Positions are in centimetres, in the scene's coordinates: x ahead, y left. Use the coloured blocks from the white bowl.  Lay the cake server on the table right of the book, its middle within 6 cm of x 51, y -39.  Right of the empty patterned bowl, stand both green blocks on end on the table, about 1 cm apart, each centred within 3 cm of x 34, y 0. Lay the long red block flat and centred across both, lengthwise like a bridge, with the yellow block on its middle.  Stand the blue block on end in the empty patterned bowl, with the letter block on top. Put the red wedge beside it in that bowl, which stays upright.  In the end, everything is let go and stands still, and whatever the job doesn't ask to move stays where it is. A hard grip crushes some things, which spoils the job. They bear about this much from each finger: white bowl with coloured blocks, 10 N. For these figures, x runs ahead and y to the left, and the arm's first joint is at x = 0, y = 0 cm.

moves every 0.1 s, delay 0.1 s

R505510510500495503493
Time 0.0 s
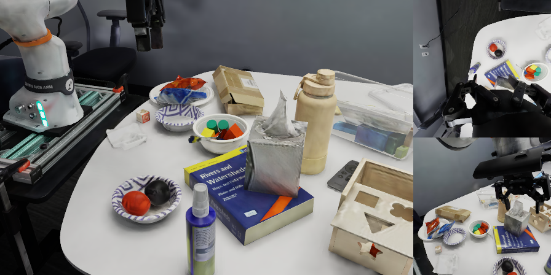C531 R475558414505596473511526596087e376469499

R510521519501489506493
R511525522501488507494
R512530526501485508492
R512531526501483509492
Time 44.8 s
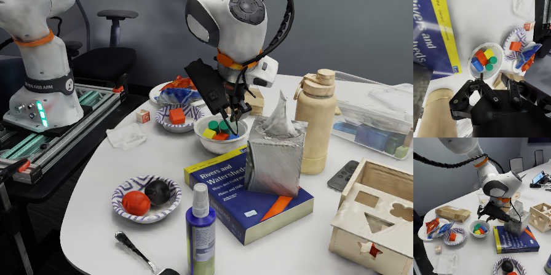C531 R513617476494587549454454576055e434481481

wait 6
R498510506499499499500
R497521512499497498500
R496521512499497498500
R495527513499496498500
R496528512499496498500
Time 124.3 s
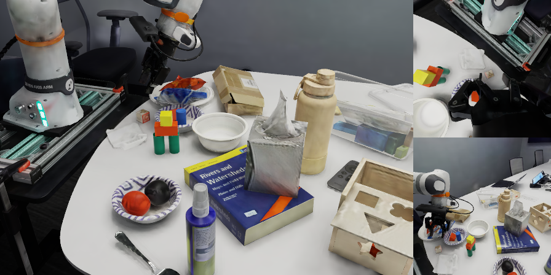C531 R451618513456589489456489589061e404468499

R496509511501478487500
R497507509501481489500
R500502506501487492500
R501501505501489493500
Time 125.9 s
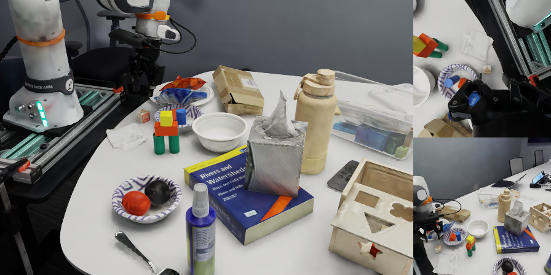C531 R448625520482596481425500567061e397467499

R501498500
hold
hold
hold
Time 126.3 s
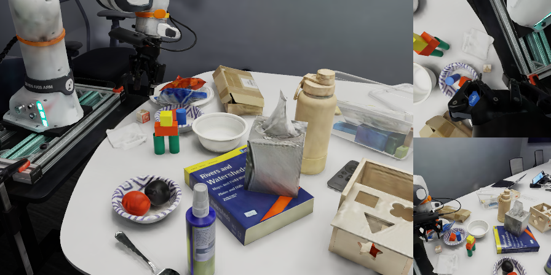C531 R449624520484597481425501566061e396467499

hold
hold
hold
R498513495499500500495
R496524492499500500495
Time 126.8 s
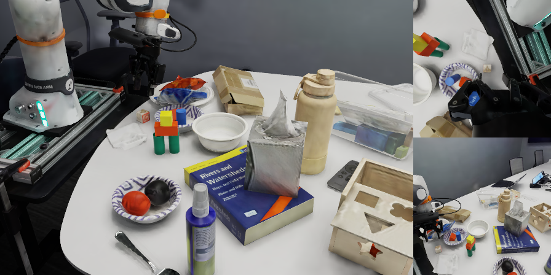C531 R449624520484597480425501566060e397467499

R497525493
R498530492500500501495
R500530492501500501495
R501530493
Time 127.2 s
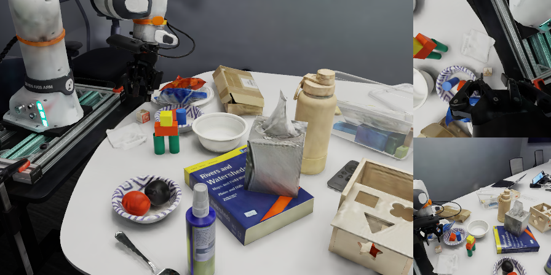C531 R447629518484596479425502566053e402468501

R501524495
R501522496
R502519497
R503518498
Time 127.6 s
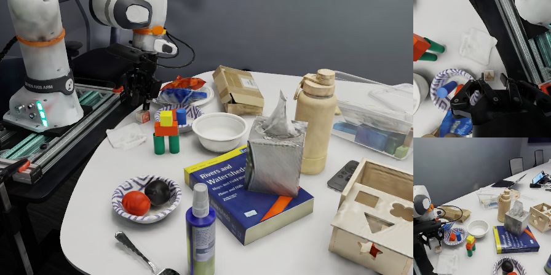C531 R446635516483596479424501565051e409470504

R504516498
R504516499
R504516499
R505516499
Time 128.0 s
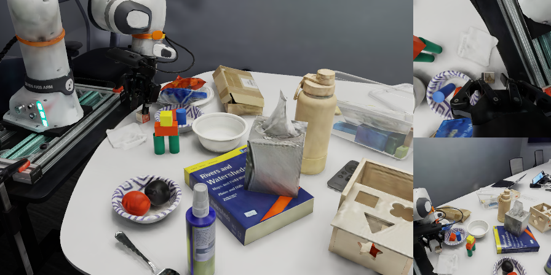C531 R445638515483596479424501565051e413471505

R505515499
R506512500
R506510500
R506508501
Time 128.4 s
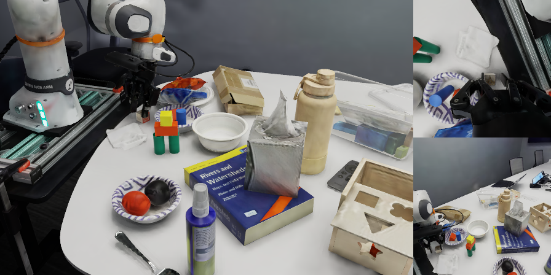C531 R445640515483596479424501566051e417472506

R506507501
R506506501
R506506501
R505506501
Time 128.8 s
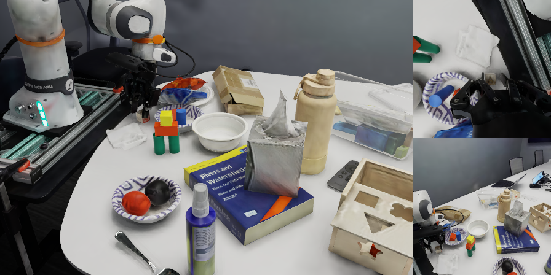C531 R445641515483596479425501566051e418472506

R503505500
R502503501
hold
hold
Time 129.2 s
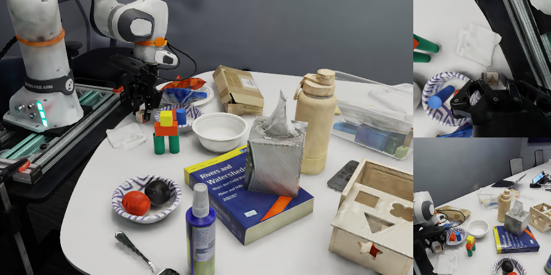C531 R447642515483597480425501566051e420473507

R499498501
R499498500
R499498500
R499498499
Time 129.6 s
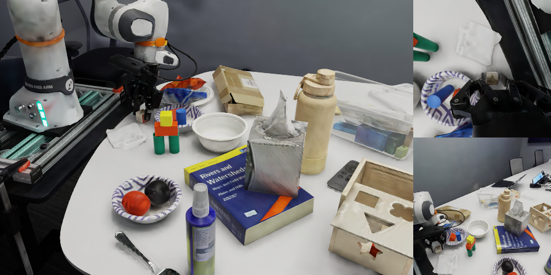C531 R447642515483597480425501566051e421474507

R499498499
R499498499
R499498500
R499498500
R500498499500500500460
R500499499500500500460
R500499499500500500460
R500499499500500500462
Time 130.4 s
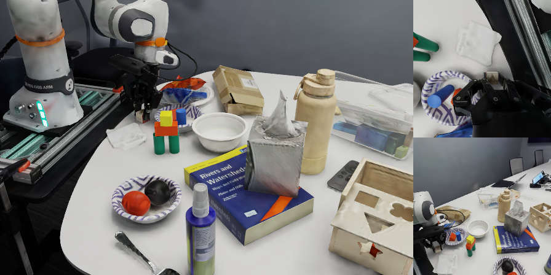C531 R447642515483597480425501566034e421473507

R499499499500500500469
R499499499500500500469
R493487497500500500469
R486475496
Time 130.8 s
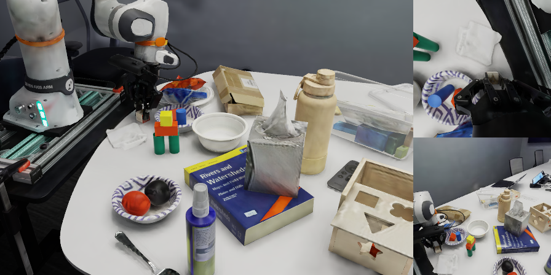C531 R447642515483597480425501566031e419473506

R489464489499504500490
R496457483499508500490
R511454473500515499490
R522455466500520499490
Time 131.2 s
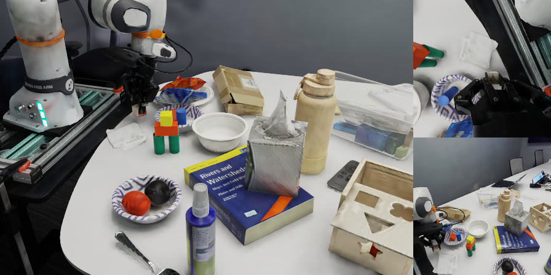C531 R446634512482596480428501570031e408469502

R529457462501524499490
R533458461501525500490
R535461464501526501490
R536463467501526501490
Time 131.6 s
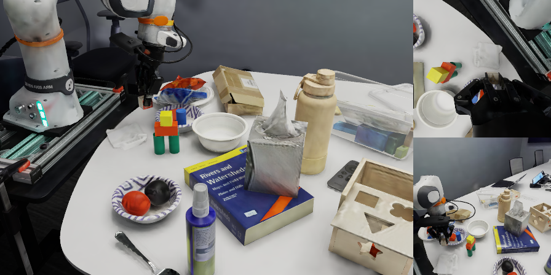C531 R454622500480597485447502585031e394467495

R533470475500526502490
R530477481500526502490
R527485490500527502490
R524491496499528503490
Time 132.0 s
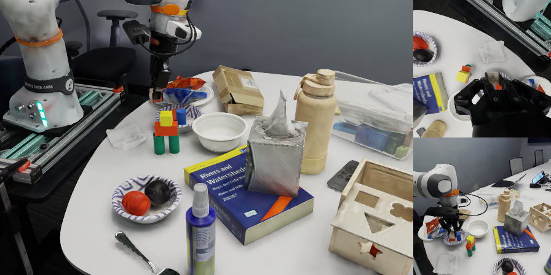C531 R463613492478597492470501595031e391467493

R522497501499528503490
R521501503499528504490
R520505506499528504490
R520507508499528504490
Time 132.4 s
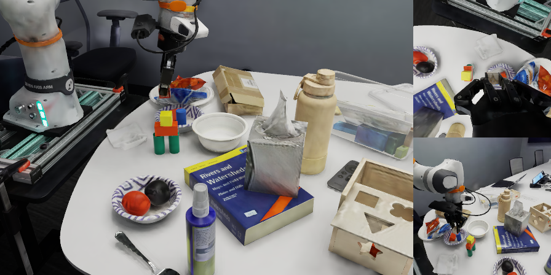C531 R468610492478597499496500600031e393467493

R519509510499529504490
R519510512499529504490
R519511513499528504490
R520512514499528503490
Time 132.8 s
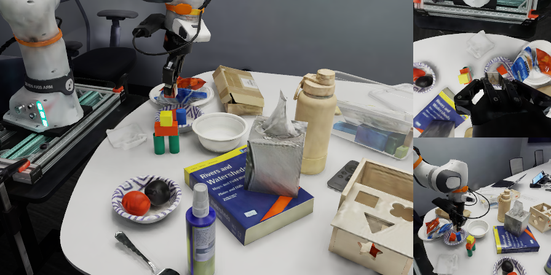C531 R472611495477597506523499597031e398468493

R520514515499528503490
R520514515499526502490
R517514512499521502490
R514514510499515502490
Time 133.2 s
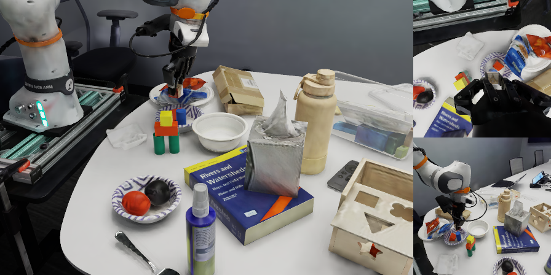C531 R475612498478597513547499588031e402468494

R512515508498511502490
R511516508498509502490
R510517509498508501490
R510517509499508501490
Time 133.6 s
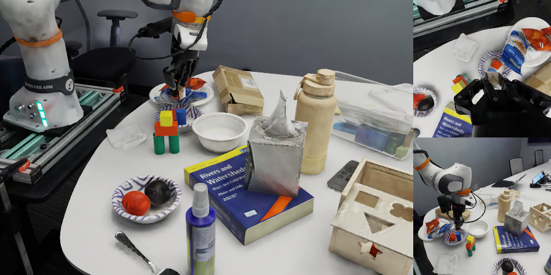C531 R477615500479597515555499584031e405468495

R509515508499507501490
R508513507499505501490
R507510506499504501490
R507509506499503501490
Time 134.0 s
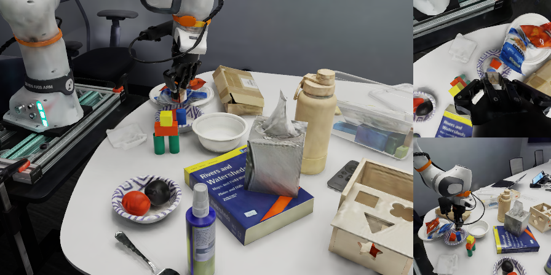C531 R477617500479597516558499581031e407469495

R507508506499503501490
R507508505499503501490
R506507505
R505506503
